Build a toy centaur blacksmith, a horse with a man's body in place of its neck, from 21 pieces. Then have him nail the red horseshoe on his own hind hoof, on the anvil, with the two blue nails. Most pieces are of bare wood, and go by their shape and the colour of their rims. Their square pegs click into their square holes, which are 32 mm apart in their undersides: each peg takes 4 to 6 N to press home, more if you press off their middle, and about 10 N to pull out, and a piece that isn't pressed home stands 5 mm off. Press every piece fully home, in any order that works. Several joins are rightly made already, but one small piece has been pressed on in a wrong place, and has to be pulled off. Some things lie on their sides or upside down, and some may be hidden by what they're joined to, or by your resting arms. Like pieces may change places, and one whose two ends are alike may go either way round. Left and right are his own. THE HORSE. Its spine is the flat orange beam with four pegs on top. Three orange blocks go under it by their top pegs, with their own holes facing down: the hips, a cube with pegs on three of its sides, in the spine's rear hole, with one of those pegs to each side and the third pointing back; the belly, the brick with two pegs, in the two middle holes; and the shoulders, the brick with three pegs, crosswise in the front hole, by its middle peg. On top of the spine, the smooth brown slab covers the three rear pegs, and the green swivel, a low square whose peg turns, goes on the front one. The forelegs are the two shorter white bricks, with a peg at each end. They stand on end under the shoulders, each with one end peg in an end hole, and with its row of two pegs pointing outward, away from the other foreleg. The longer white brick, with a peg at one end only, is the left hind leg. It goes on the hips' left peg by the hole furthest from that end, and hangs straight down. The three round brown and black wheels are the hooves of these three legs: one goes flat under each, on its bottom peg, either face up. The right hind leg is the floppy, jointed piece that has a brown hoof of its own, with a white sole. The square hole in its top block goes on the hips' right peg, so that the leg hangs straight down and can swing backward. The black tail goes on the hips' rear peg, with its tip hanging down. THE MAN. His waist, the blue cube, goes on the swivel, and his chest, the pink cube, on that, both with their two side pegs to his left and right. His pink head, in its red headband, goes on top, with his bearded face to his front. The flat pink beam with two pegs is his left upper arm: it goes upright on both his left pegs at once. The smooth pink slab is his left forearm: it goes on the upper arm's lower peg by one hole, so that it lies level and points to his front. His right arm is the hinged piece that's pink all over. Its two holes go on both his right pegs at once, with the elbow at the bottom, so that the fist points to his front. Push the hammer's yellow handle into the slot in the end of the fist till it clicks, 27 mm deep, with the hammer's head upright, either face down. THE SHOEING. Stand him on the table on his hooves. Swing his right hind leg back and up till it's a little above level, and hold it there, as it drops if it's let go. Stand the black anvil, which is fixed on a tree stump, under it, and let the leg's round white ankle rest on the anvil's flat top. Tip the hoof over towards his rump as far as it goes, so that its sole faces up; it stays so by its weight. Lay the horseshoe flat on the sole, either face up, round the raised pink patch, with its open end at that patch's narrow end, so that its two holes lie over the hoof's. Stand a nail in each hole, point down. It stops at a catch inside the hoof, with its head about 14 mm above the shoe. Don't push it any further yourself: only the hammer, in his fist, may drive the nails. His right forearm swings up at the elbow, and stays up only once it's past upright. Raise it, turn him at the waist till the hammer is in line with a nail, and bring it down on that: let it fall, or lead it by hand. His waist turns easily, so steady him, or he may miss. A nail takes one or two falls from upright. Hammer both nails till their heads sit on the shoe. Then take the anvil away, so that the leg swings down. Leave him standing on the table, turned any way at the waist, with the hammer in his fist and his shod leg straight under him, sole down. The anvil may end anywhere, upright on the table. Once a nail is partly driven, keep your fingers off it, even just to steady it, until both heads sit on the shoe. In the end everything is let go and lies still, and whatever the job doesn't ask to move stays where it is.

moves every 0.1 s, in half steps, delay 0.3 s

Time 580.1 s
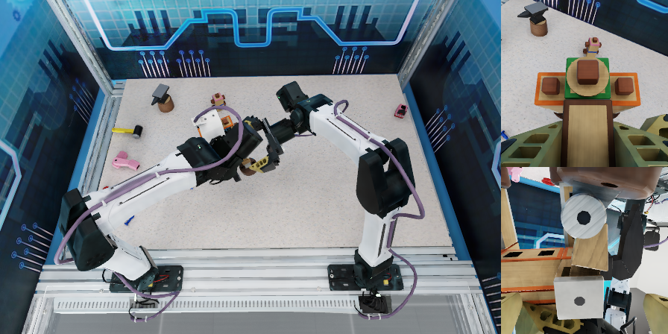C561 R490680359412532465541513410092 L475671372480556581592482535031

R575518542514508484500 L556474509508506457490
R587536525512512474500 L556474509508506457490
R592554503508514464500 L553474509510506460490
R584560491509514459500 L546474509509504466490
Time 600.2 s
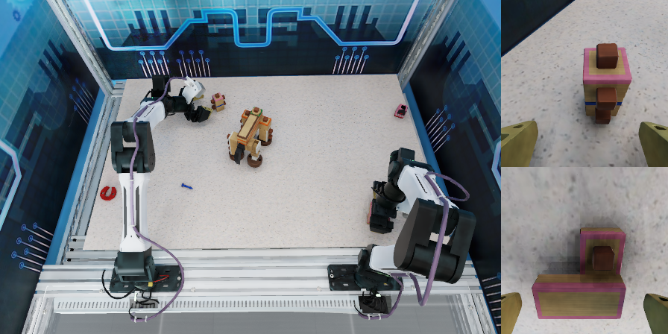C561 R590729334499600498472498404092 L458725445574548548551507414075

R500520500 L523520499489498502500
R499510503 L519520497489498502500
R499506503 L521520499489496502500
R499506498 L523520502489496502500
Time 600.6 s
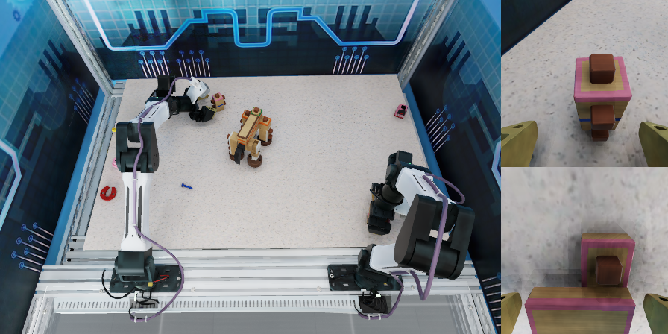C561 R590732335500600499472498404092 L462727446575547546549507413075

R498506497 L524522501489496502500
R498506497 L523518499489496502500
R497504495 L517514496489496502500
R497504495 L512512497491496501500
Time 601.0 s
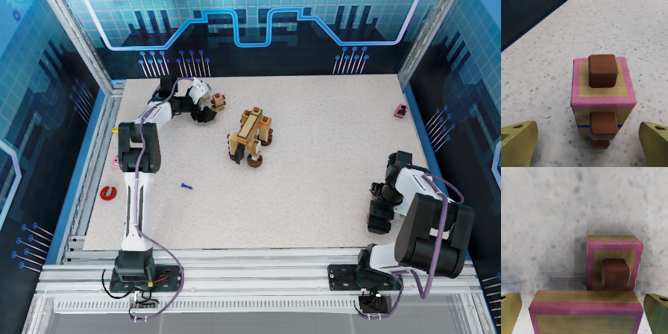C561 R590733336500600500472500404092 L463728447575547546549507413075

R497504495 L509510496491496501500
R497504495 L509512496491496501500
R497504495 L509512496491496501500
R498504494 L509512496491496501500
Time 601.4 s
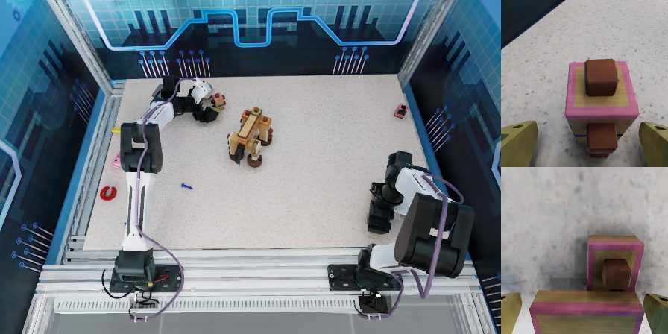C561 R590733336500600500472500404092 L465729447575548546549506413075

R497504495 L509512496492496503500
R498502497 L509512496492498503500
L509512496492498503500
L509512496492498503500
L510512494491498501500
L510512494489498502500
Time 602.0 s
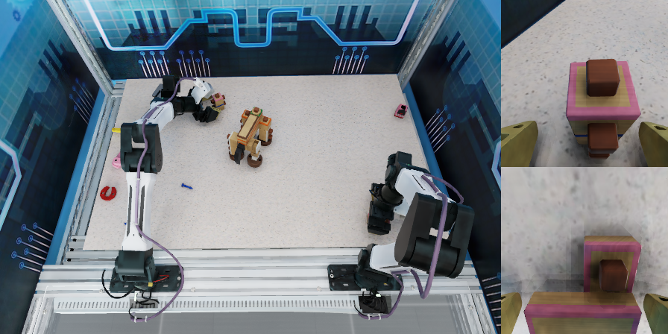C561 R590733335500600499472499404092 L465729448575548546549506413075

L509514492489496502500
L509514492491498501500
L509514492491498501500
L509514492491498501500
L509514492491498501500
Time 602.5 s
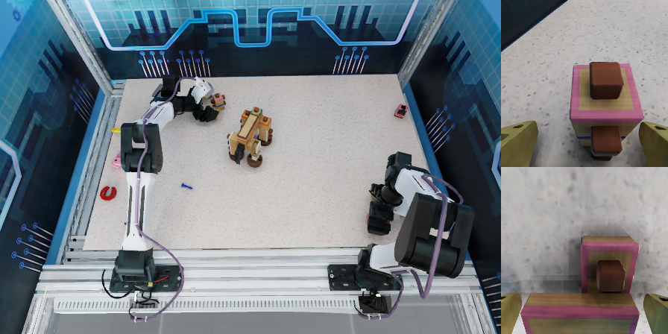C561 R590734335500600499472499404092 L465728448575548546549507413075

L509514492491498501500
L509514492491498501500
L509514492491498501500
L509512492492498503500
L506512494494498502500
L500508496
L496508498
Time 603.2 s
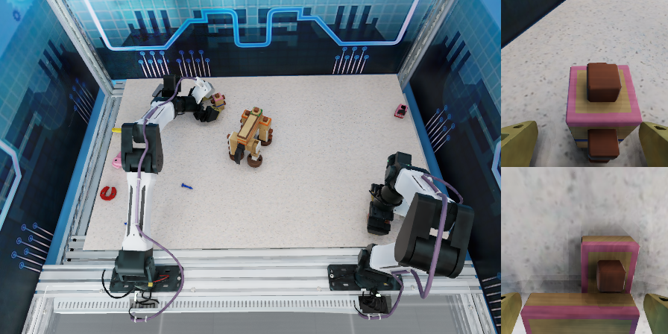C561 R590734335500600499472499404092 L466729448575548546550505413075

L496506498
L496506498
R501500502500500500460 L496506498497498502460
R501500502500500500460 L496506498497498502460
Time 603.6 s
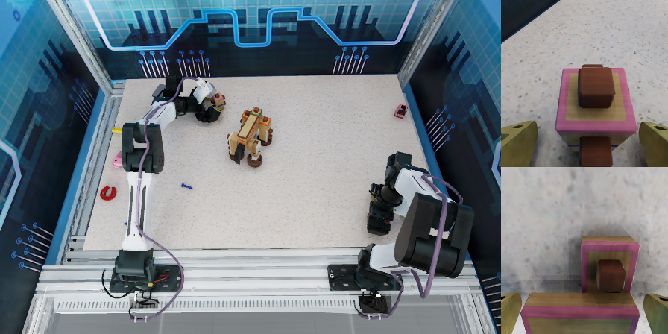C561 R590734335500600499472499404092 L466729447574549545550504413075

R501500502500500500477 L496506498498498501462
R500500500500500500488 L496504498498500501482
R500500500500500500488 L496504498498500501487
R500500500500500500488 L496504498498500501487
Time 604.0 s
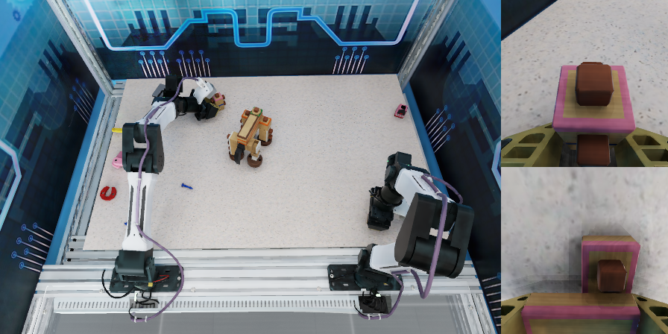C561 R590734335500600499472499404063 L466730447574550545550504414034

L496504498498500501487
L496504498
L496504498
L497504499
L497504499
L497504499
L497504499
L497504499
L497504499
L497504499
L497504499
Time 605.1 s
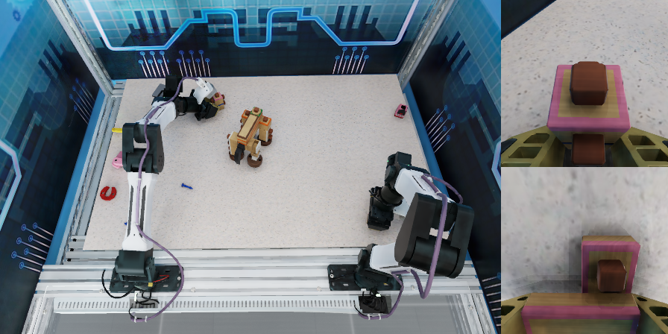C561 R590734335500600499472499404063 L466730447574550545550504414031

L497504499
L497504499
L497504499
L497504499
L497504499
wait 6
R500470500 L500474500
R500442500 L502444499
R496420512506490501490 L502410485507502500490
R489410524509480503490 L504378473516504499490
R481436526509468506490 L509360454529508501490
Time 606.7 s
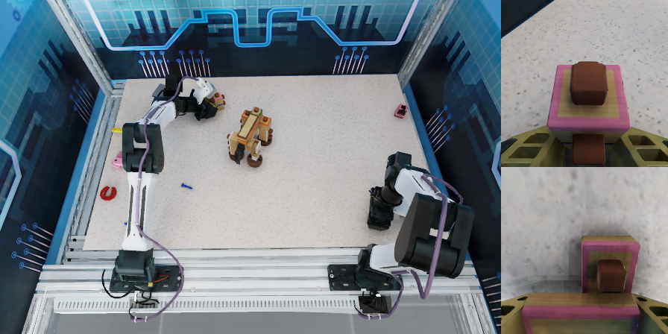C561 R590733335500600499472499404063 L466730447574551544550503413031

R471464526508460509490 L513346446540512500490
R475482516505468508490 L514356470544512498490
R478486514505474508490 L517370494546510497490
R480486525510472508490 L521378484548514498490
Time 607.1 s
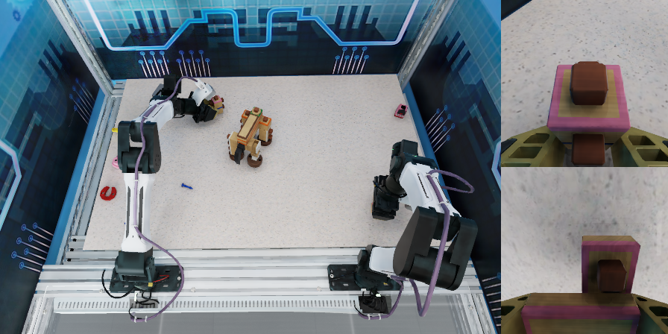C561 R590722340501600507479507402063 L466726439573554541549499413031

R477486534514466507490 L524380456551516498490
R475486542517462508490 L527368445554518499490
R483486540516472506490 L525364472554516496490
R483488544518470505490 L524356475558516494490
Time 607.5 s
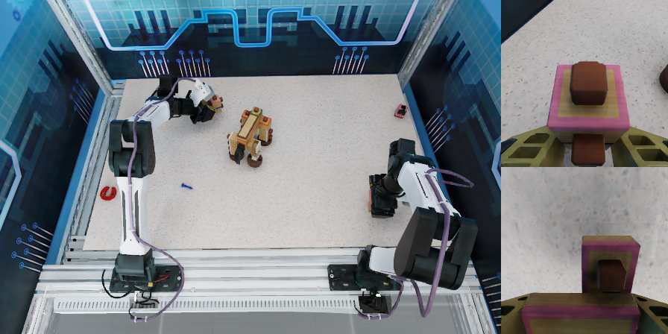C561 R588722341498600508490507401063 L466720433574553542546506412031

R481488548519468504490 L525362461558518494490
R477488553522464505490 L526366436556520495490
R481488545518470505490 L527368454553518494490
R480488546519470504490 L529364453558520494490
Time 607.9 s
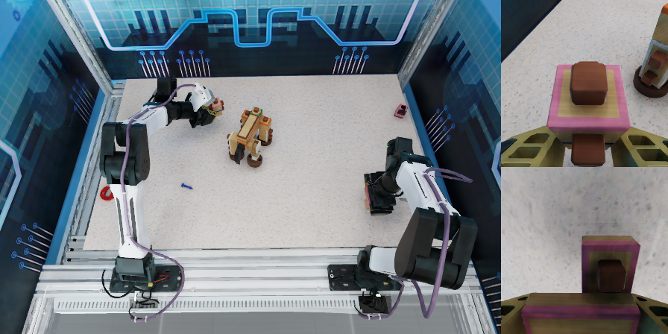C561 R586722344496599512503512401063 L467713425575549545542517411031

R478488547519468504490 L528366447559522493490
R474486552522464505490 L527372428559522496490
R479488545519470504490 L525380446553520494490
R478486547520468506490 L527380442556520495490
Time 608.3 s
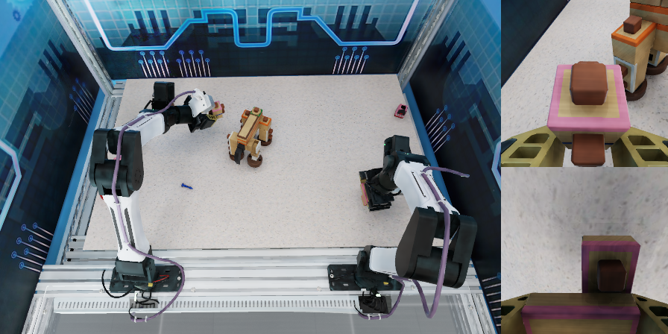C561 R584722348494598516515517403063 L469706417577545546536529412031

R475486549522466505490 L526386436558522494490
R471486552524462504490 L526392419556524495490
R468484554527460504490 L529390415561526494490
R468484554527458504490 L528388411565526494490
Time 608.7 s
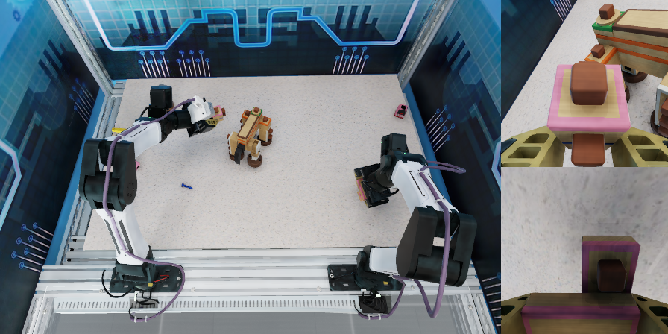C561 R582722352491597521526523406063 L470699408579540547530541414031

R470484553525460503490 L526398414563524495490
R467484552525458503490 L525402413563524495490
R465480553528458503490 L525404410563524495490
R467480552528460503490 L525410413562524496490
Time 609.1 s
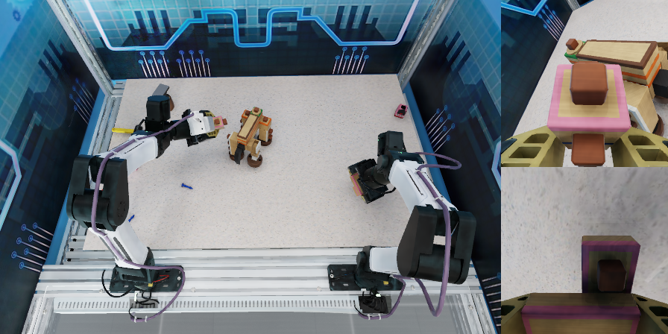C561 R578721357487595527540530413063 L473694395582534546523554419031

R465478553530458502490 L525410410563524495490
R462478553532458501490 L523412407563524495490
R463478550530460502490 L520418413558522494490
R460476552532456501490 L517418415556522495490
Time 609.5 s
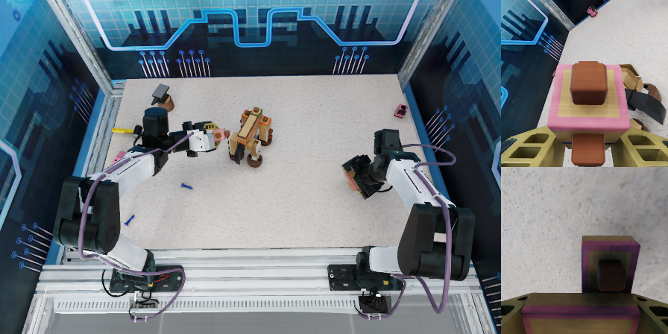C561 R575720361483593532553536424063 L475689382586528544515568428031

R455476552534452502490 L518422417556522495490
R449474554538448500490 L513434435546518494490
R447470555540446500490 L511442455536514493490
R446468553542446499490 L507450474529508493490
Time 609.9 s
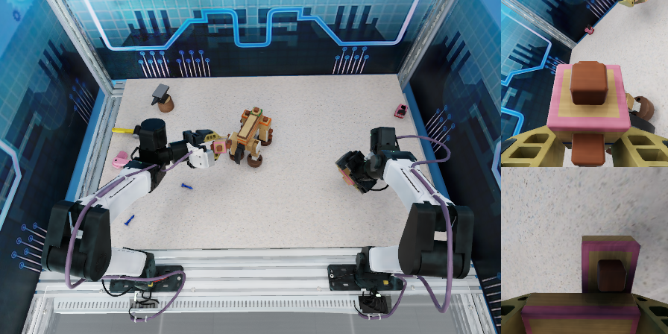C561 R571719366478590538565542437063 L477684371589521541509579440031

R445468552542446499490 L505454478526508493490
R443468548544444498490 L505456478523508492490
R442466547544444498490 L505454478523506492490
R443466544545446500490 L505454478523506492490
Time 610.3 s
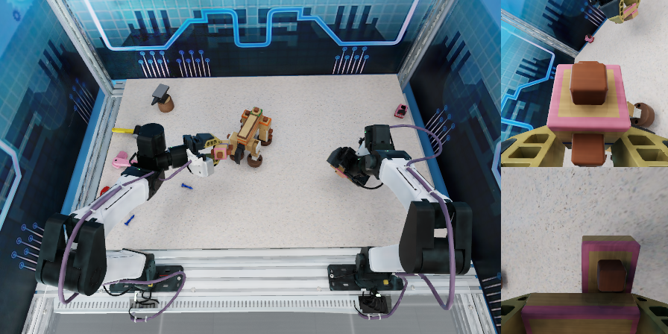C561 R564717371470585544577548459063 L478682367590519539506584446031

R442464542547446499490 L504454481523506492490
R439462539547446499490 L504454481523506492490
R437462535548446498490 L503454479523506492490
R438462533548446498490 L504454481523506492490
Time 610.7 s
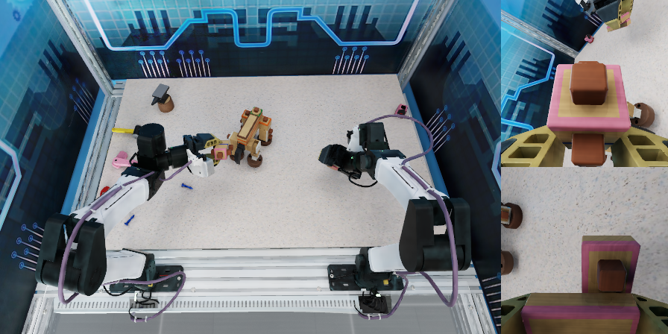C561 R557714376462579548585550485063 L478682367590519539506584446031

R440460532548446498490 L504454481523506492490
R440460529551448498490 L504454481523506492490
R439458527551448498490 L504454481523506492490
R437456524554448499490 L504454481523506492490
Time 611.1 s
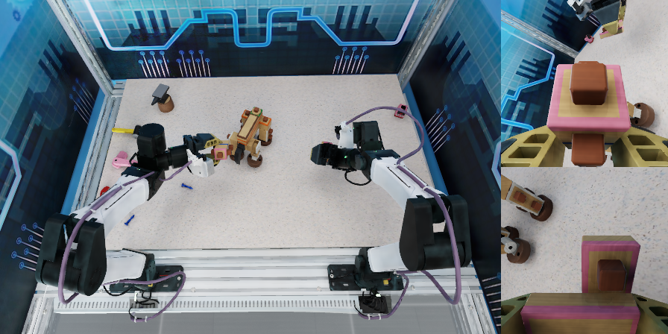C561 R550711379453572551587548512063 L478682367590519539505584446031

R439454523554448499490 L505456482521506491490
R438454518554448499490 L504466488517506494490
R439454516554450499490 L503480493511504495490
R438452514556450498490 L502490496505502497490
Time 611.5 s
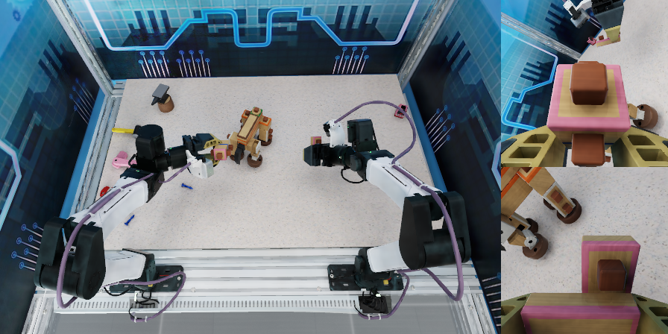C561 R542707382445565552583541537063 L479680365591516539506586449031

R438452511557450499490 L501492497
R439452508557452499490 L502492499
R441452504557452499490 L502492499
R441452500559452500490 L502492499
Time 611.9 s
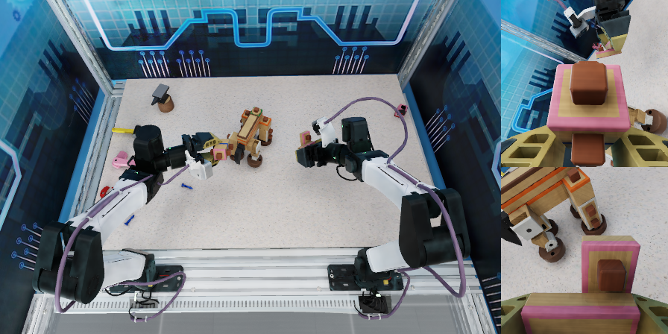C561 R534703383436557552575530560063 L479677364592513538507588453031

R442452499559452500490 L500492500
R443452496559454500490 L500492500
R442450495560454502490 L500494500
R442448492560454502490 L499494498
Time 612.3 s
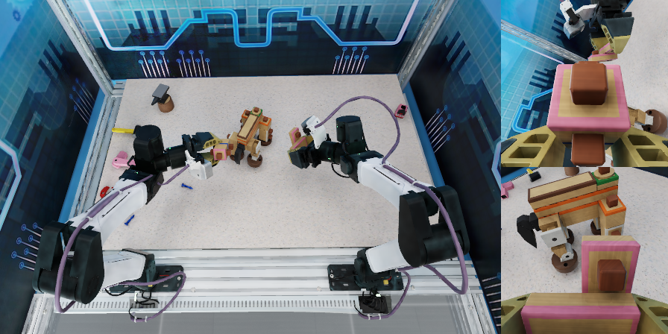C561 R527699383428549549562514577063 L479677364592513538507588453031

R445450488560456502490 L499496498
R445452485562456503490 L499496498
R447452484562456503490 L500494500
R449452480563456505490 L500494500
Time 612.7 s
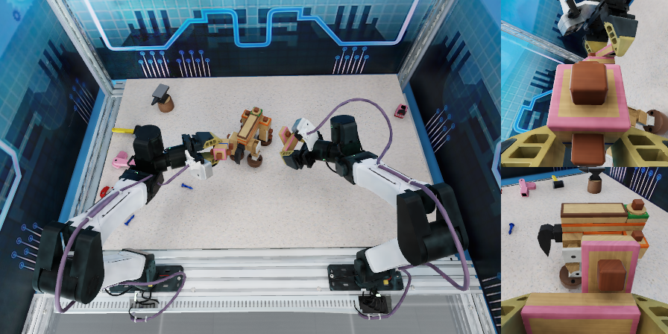C561 R519694381421540545548495588063 L479677364592513538507588454031

R451452479563458505490 L500494500
R452452476564458507490 L500494500
R452454474563460505490 L500494500
R455454470564460507490 L500494500
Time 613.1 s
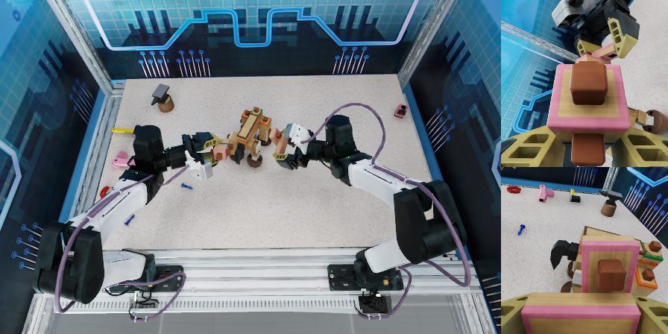C561 R512690378414532539532475591063 L479677364592513538507588454031

R456454469564460507490 L500494500
R460456467565462508490
R460458464565462508490
R461460461565462508490
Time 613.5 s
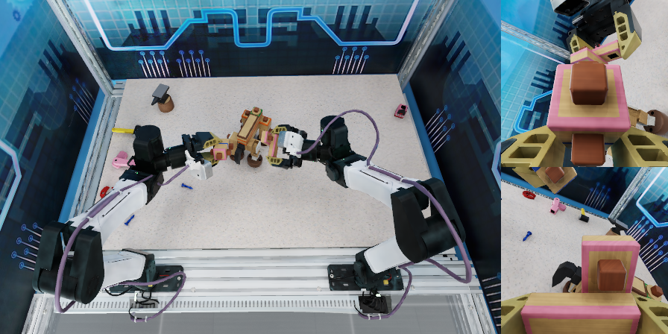C561 R506685374408524532518454587063 L479677364592512538507589454031

R464460462565464508490
R465462461563464509490
R466464462561466511490
R474472471549474509490
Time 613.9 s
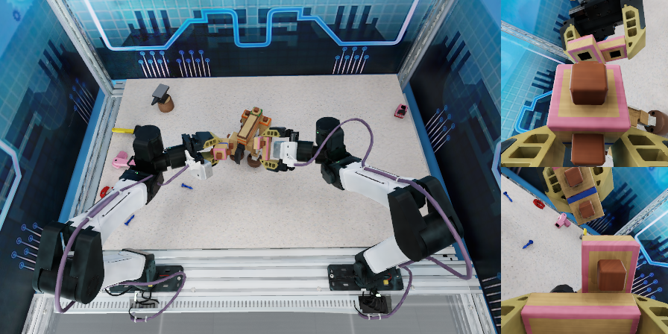C561 R500681369404516523507435575063 L479677364592512538507589455031

R475478480537480510490
R475482487527486509490
R472486490521488508490
R474486493519490507490
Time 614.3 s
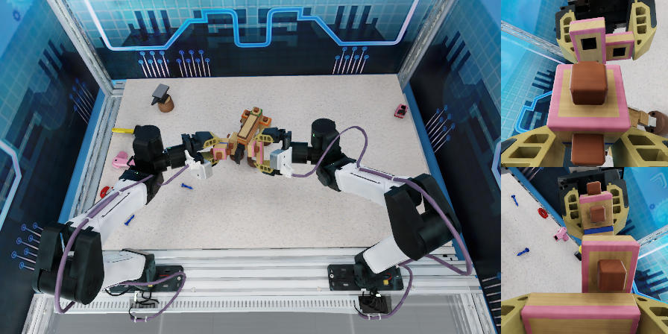C561 R496678364402511514500420561063 L479676364592512538507589454031

R476482499519492507490
R477480505519494507490
R475478506519494507490
R479472509519496507490
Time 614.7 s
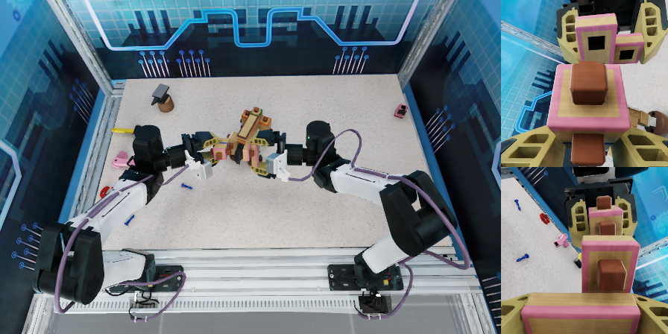C561 R492678362401509510498418558063 L479676364592512538507589454031

R483468511521496508490
R489464512521498508490
R490466514520498509490
R491468513517498508490
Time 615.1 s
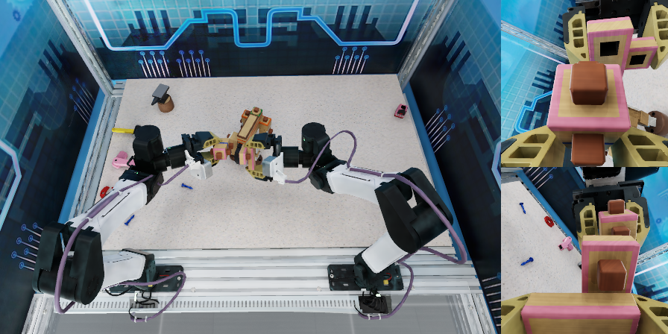C561 R490680360401510508496419558063 L479676364592512538507589454031

R491468513517498508490
R490468511517498508490
R491470513517498508490
R490468511517498508490
R490468511517498508490
R491468513517498508490
R490468511517498508490
R491468513517498508490
R491468513517498508490
R490468511517496508490
R490468511517496508490
R491468513517498508490
R492470510517498508490
R492470510517496508490
R492470510517496508490
R492470510517496508490
R491470513517498508490
R491470513517498508490
R494472509516498506490
R494476506513498506490
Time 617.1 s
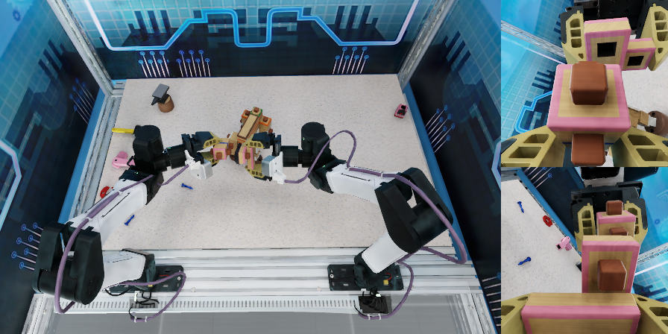C561 R489679361401510508497418557063 L479676364592512538507589454031

R494476506513498506490
R494478506513498506490
R494476506513498506490
R494478506513498506490
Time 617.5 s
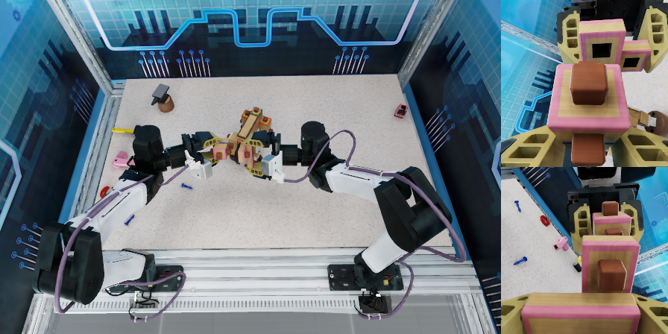C561 R489679361401509509497417555063 L479676364592512538507589454031

R494478506512498507490
R494478506510498505490
R494480506510498505490
R496480505510498505490
R496480505510498505490
R493472507514496507490
R491464508520494509490
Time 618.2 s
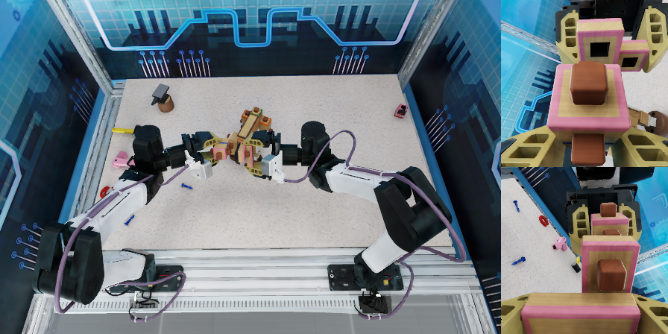C561 R489678361401508509498416554063 L479676364592512538507589454031

R491464508520494509490
R493468507517496508490
R495476503513496506490
R495480503513496506490
R497486502509496503490
R498492501506498501490
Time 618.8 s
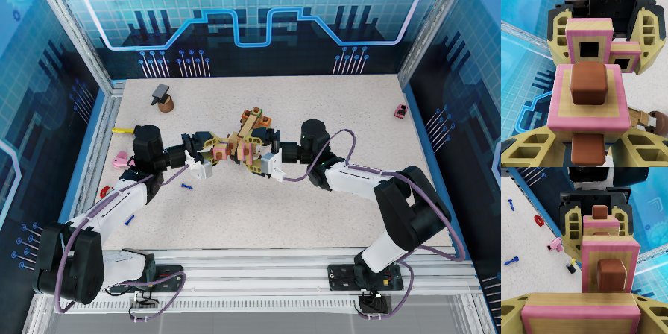C561 R489676362401506509499414551063 L479676364592512538507589454031

R500498500503498501490
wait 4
R494498499502498499490
R490498499502498496490
R486498500
R481496500501500494490
R481498503
R480500506
R487500509
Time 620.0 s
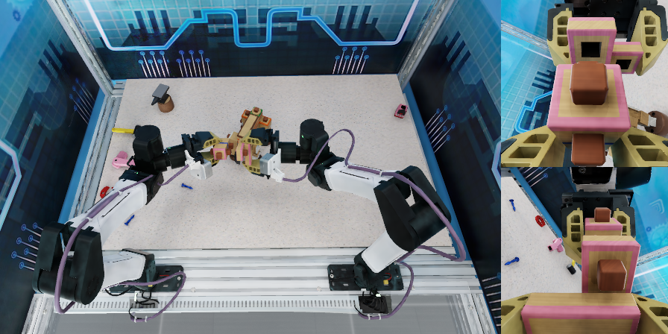C561 R488676362401507508498414550063 L479676364592512538507589454031

R491502508
R494500509
R495498508
R494498506
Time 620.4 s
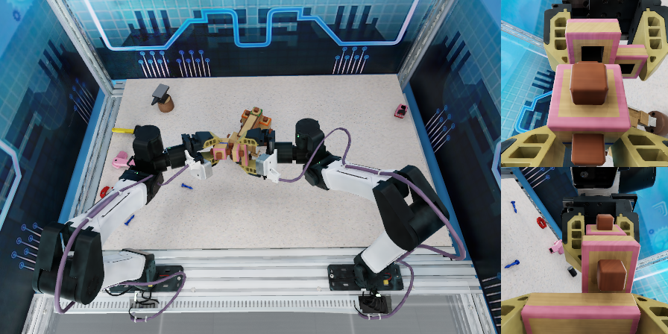C561 R486676361401508507496414550063 L479676364592512538507589454031

R494498506
R494498506
R494498506
R494496506
R496498505
R498498504
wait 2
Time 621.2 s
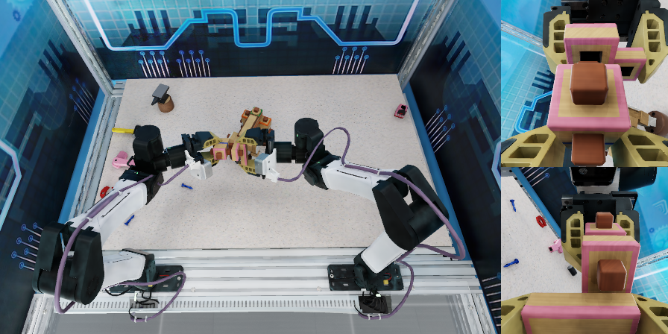C561 R485676362401509508496414550063 L479676364592512538507589454031

hold
hold
R498500504
hold
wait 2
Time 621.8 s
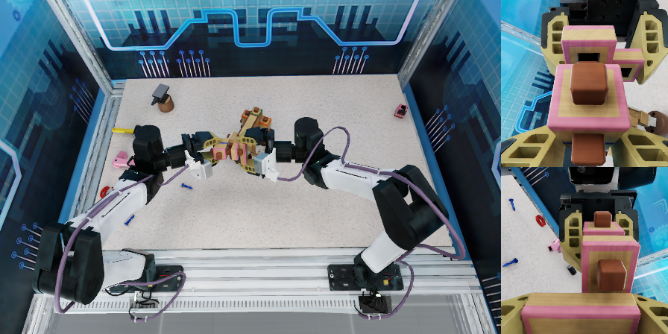C561 R485676362401509508496414550063 L479676364592512538507589454031

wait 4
R493500500
R487502501
R484502501
R484502501
R488500500
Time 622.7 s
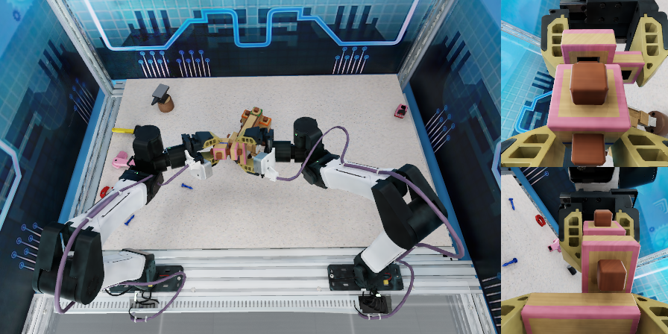C561 R484676362401509508496414550063 L479676364592512538507589454031

R493500500
R493500500
R493500497
R494502499
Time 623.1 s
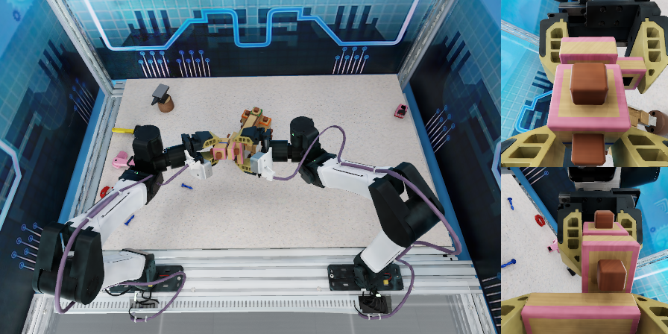C561 R483676363401509508496414550063 L479676365592512538507589454031

R494500499
R493500497
R493502497
R494500499
R493500497
R494500499
R494500499
R493500497
R493500497
R493500497
R493500497
R494500499
R494500499
R490502495498498501490 L508498490502506499490
R484504489 L514494481503512498490
R485504491 L514494481503512498490
R482506487497496499490 L520492475502516496490
R480506484496494500490 L523490469502518496490
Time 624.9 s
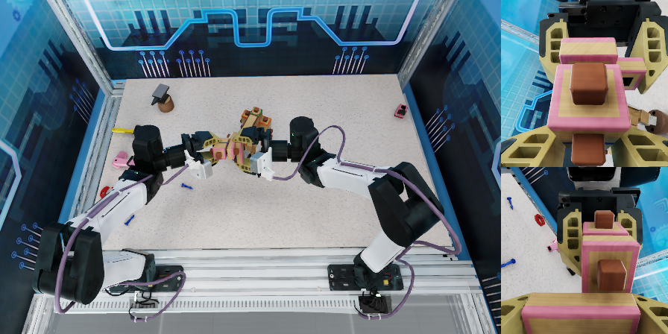C561 R482676363401509508496414550063 L479676365592512538507589454031

R479508482496492500490 L525488465504522495490
R482508483496494500490 L524488468504520495490
R479508482494492499490 L528486463504524495490
R477510479494492499490 L531484456504526495490
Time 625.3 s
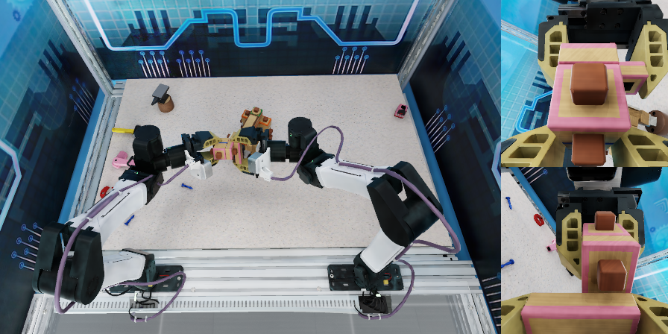C561 R481676363401509509496413550063 L479676365592512538507589455031

R473510477494490499490 L536482453506530494490
R473512477494490499490 L537482450505532492490
R473512477494490499490 L537482450505532492490
R472512475494490499490 L537482450506532494490
R473512477494490499490 L537482450506532494490
R473510477494490499490 L537482450505532492490
R473512477494490499490 L537482450505532492490
R473510477494490499490 L537482450506532494490
R475510476494490499490 L539482449506532494490
R475512476494490499490 L539482449505532492490
R474512474494490499490 L539482449505532492490
R475512476494490499490 L539482449506532494490
R477508479494492499490 L532486458504526495490
R482506483497494499490 L525488465502522496490
R487504487497494499490 L519492474502516496490
R489502490497496499490 L513494482501512497490
R493502493 L509498487502508499490
R495500496500498500490 L505500492500504500490
R498500497 L501502497500502500490
hold
R500498500 L498502501498498501490
R501496502500500500490 L494504506498496501490
R505496504 L490506511498494501490
R505494504 L489508512498492501490
R505496504 L489508512498492501490
R505496504 L489508512498492501490
R505496504 L489508512497492502490
R505496504 L489508512497492502490
R505496504 L490508511498492501490
R505496504 L492508510498492501490
R505496504 L490508511497492502490
R505496504 L490508511497492502490
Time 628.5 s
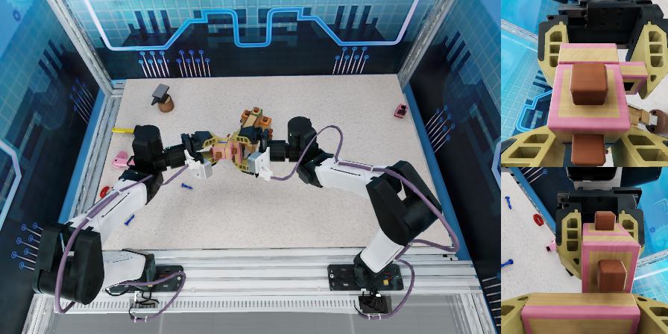C561 R481676363401509509496413549063 L479676365592512538508589455031

R504496502 L490508511497492502490
R503496501 L490508511497492502490
R503496501 L490508511497492502490
R503496501 L490508511497492502490
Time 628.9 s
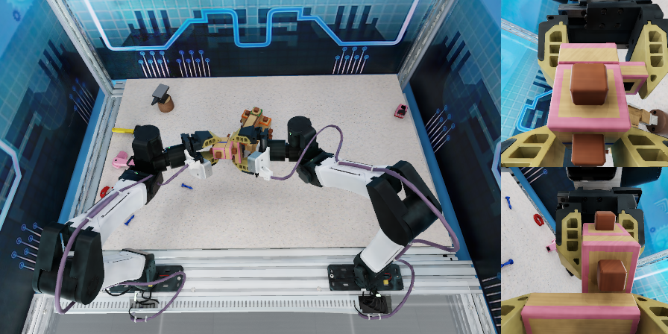C561 R481676363401509508496413550063 L479676365591512539508589455031

R503496501 L492508510498494501490
R503496501 L494508506
R503496501 L494508506
R503496501 L494508506
R503496501 L494508506
R503498501 L494508506
L494508506
L494508506
L494508506
L494508506
R496504493500498500514 L505500497500502500490
R489510483500494500514 L513490487501508497490
R490508485500494500511 L513490487501508497490
R491508487 L514490484501510497490
R521506484 L511490488501510497490
R549502483 L511490488501508497490
